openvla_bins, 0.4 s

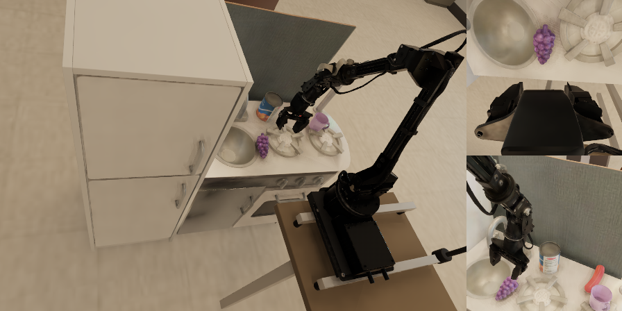R 153 -81 841, -44 67 60, 86 12 50, 52. Camera 700, 32 -54 -78

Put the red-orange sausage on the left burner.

151 103 161 138 136 131 255
